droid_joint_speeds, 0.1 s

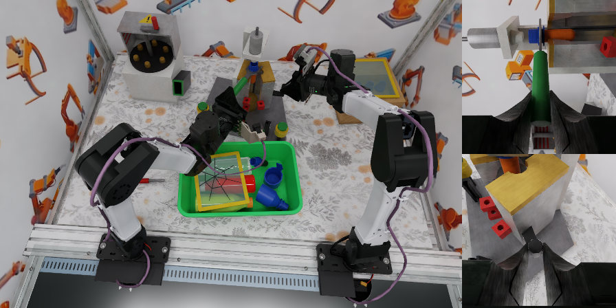R joints 10 114 79 5 -46 -22, 497 -114 151, 48 80 -35, 86 -52 0, 17. L joints -39 101 42 61 -11 91, 417 54 203, 88 -47 0, 1 0 -100, 20. Camera -131 35 850, 47 1 -88, 5 -100 1

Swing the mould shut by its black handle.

[0.03, 0.02, 0.04, -0.06, -0.06, -0.07, 0.98, 0.00, 0.00, 0.00, 0.00, 0.00, 0.00, 0.96]
